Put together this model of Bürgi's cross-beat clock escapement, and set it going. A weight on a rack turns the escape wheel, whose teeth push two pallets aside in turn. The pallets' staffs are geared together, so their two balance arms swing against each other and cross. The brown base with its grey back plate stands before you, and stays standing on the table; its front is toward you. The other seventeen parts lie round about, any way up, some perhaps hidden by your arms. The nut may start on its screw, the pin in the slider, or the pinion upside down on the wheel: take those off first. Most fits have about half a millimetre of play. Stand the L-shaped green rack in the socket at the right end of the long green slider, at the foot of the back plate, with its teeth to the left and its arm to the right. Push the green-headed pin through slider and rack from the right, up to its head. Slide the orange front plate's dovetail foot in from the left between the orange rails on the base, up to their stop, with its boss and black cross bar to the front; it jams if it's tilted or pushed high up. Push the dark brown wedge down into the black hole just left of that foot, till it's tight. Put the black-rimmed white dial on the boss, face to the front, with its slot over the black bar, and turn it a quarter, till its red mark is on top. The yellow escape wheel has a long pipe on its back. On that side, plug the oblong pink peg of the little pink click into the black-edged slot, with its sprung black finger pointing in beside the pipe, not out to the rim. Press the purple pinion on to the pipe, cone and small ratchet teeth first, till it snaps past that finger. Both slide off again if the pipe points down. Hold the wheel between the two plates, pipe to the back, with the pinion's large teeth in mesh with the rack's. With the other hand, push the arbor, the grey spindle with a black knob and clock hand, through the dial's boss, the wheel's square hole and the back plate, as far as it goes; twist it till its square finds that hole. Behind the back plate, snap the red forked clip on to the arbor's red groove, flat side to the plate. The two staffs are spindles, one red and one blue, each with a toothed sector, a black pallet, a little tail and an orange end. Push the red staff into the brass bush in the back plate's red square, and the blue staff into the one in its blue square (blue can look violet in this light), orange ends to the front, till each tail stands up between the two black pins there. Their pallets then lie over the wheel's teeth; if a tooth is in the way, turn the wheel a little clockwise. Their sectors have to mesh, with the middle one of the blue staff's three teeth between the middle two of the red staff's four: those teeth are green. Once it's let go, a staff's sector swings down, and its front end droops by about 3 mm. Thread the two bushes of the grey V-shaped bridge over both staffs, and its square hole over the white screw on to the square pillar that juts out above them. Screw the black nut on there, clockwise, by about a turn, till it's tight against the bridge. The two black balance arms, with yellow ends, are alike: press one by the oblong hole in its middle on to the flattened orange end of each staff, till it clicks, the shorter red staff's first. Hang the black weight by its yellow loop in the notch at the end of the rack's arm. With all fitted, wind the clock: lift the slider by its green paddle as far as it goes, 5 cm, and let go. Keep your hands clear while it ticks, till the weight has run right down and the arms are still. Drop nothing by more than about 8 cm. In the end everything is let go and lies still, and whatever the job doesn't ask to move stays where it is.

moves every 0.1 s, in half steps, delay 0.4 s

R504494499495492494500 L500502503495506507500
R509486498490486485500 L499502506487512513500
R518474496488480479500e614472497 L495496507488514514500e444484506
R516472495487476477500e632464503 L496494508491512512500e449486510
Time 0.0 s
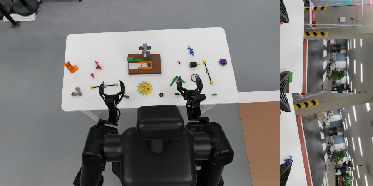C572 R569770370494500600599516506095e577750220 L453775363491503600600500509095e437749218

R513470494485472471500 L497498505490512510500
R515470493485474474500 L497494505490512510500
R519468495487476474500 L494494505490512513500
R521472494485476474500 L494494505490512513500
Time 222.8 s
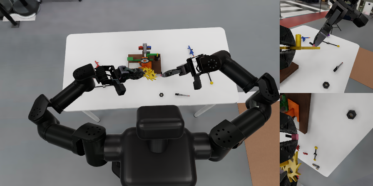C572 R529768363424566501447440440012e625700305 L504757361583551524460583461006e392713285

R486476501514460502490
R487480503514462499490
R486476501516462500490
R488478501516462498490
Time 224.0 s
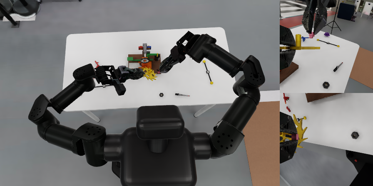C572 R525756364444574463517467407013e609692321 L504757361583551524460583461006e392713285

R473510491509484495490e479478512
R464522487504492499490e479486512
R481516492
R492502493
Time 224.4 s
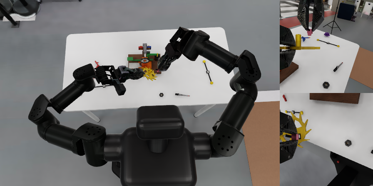C572 R523754364457582463534477409013e604688324 L504757361583551524460583461006e392713285

R495498497
R498498497
R498498497
R498498497
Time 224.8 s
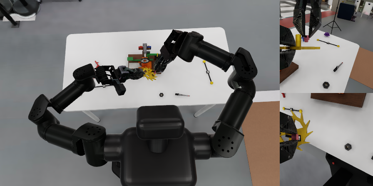C572 R519757363459584464537479409013e601686325 L504757361583551524460583461006e392713285

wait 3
R495508494496500498490
R494516489495498497490
R495514491
R499510496
R500506500
R500506500e497488502
R500506500e494484502
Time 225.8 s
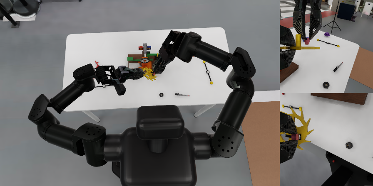C572 R517759361460583461538476411013e600686326 L504757361583551524460583461006e392713285

hold
R500500503
R498498501
hold
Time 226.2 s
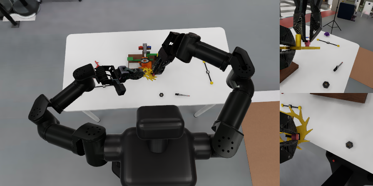C572 R517760361460583461538476411013e600686326 L504757361583551524460583461006e392713285

hold
R499500498
R500500497e500486500
Re500484500
R503500498
R503502500
hold
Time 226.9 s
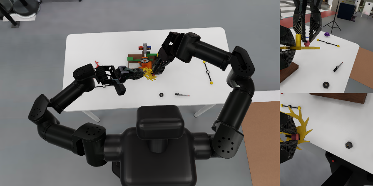C572 R517760361460583461537476410013e599684326 L504757361583551524460583461006e392713285

R501502502
R501504502
R500504503
hold
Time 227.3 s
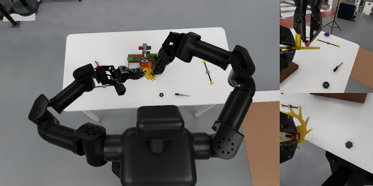C572 R517760361460583461537476410013e599683326 L504757361583551524460583461006e392713285

R500502500e494488502
R497502500e494486502
R498500501
R497498500
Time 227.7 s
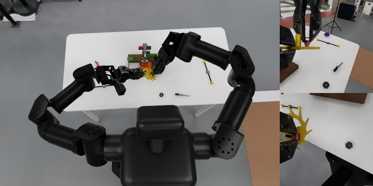C572 R517760361460583461537476410013e599682326 L504757361583551524460583461006e392713285

hold
R499498498
R499500498
hold
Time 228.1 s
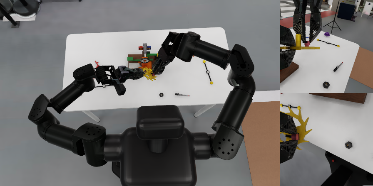C572 R517760361461583461537476411013e598681326 L504757361583551524460583461006e392713285

R499502498
R500504497
R498504497
R498504497e496490501
R498504497e496490501
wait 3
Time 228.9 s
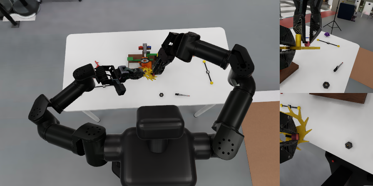C572 R517761360460583461537476410013e598681326 L504757361583551524460583461006e392713285

hold
R499502498
hold
hold
hold
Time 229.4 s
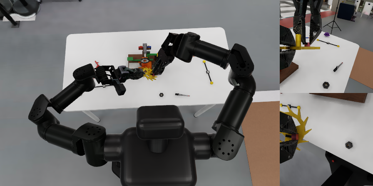C572 R517761360460583461537476410013e598680327 L504757361583551524460583461006e392713285

hold
R499500498500500500514
R500500500500500500506
hold
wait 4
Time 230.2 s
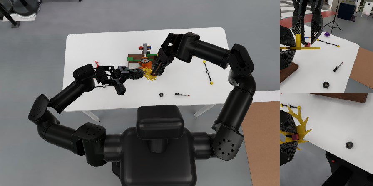C572 R516761360460583461537476410018e598680327 L504757361583551524460583461006e392713285

hold
R510478510
R519458521
R530452532501504502500
R537458534503508500500
R560492534506518501500
R576522532506528501500
R593544528504536499500
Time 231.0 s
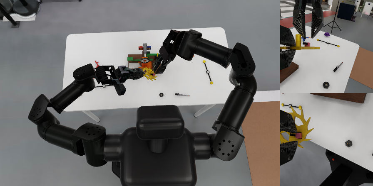C572 R520755363460583460537475411018e600678325 L504757361583551524460583461006e392713285

R595550527506536501500
R597548526506538501500
R597548523506538501500
R593546521506538501500
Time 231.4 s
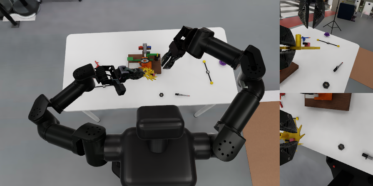C572 R533757370454584472521480404018e609678320 L504757361583551524460583461006e392713285

R593546521504538502500
R589542519504536502500
R589542519506538501500
R588540518506538501500
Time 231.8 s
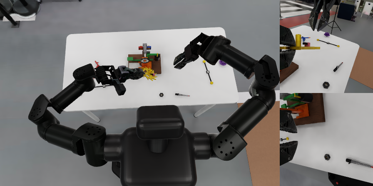C572 R552767376449585491494486401018e621682311 L504757361583551524460583461006e392713285

R586538516506538501500
R584536516506538501500
R582536514506536501500
R581534515507536502500
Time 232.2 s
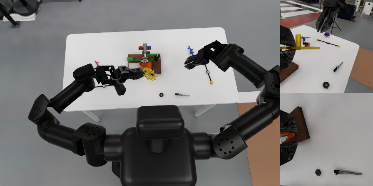C572 R570775382448585509468490406018e629685302 L504757361583551524460583461006e392713285

R581532515507538502500
R580530514506538501500
R577528513506538501500
R575526512506536501500
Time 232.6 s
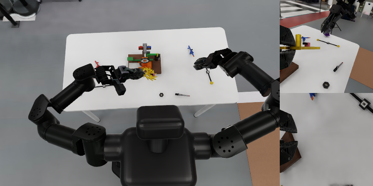C572 R586782386452583527444495417018e634688295 L504757361583551524460583461006e392713285

R576526509506536501500
R573524509506536501500
R569522507506536501500
R556518507506530501500
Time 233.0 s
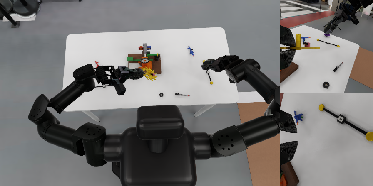C572 R602787390461581543424498435018e637690289 L504757361583551524460583461006e392713285

R545514503504524502500
R541512503504522502500
R542512502504522499500
R541512501504522499500
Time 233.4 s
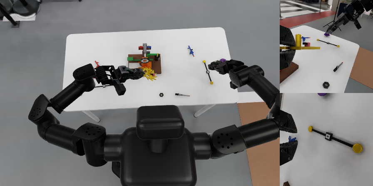C572 R615791392473579555410500456018e638692285 L504757361583551524460583461006e392713285

R538510500503522500500
R537510502503522500500
R535506503503522500500
R534508501503520500500
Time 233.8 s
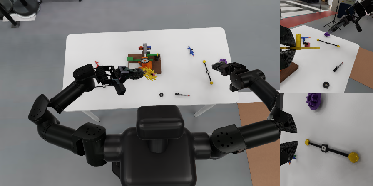C572 R623793393482577562404501471018e639693284 L504757361583551524460583461006e392713285

R535506503506520501500e501514489
R538508500506522501500e501514489
R539512495503524500500
R538510496503524500500
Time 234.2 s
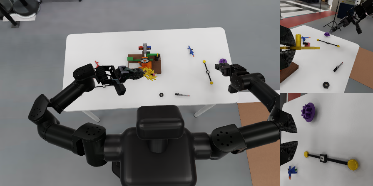C572 R630795394492575566401502486018e639694283 L504757361583551524460583461006e392713285

R534504501504522502500
R533506500503522500500
R534504501504524499500
R516504500503512500500
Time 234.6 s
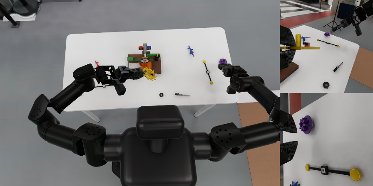C572 R637796395503572569400502503018e639696282 L504757361583551524460583461006e392713285

R502504499
hold
hold
hold
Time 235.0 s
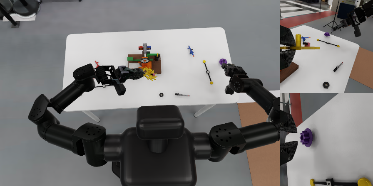C572 R643797395513571570401501517018e639697282 L504757361583551524460583461006e392713285

R499510511500500500534
R500522523500498500534
R498528527498498501525
R500530526498498501509
R500520516
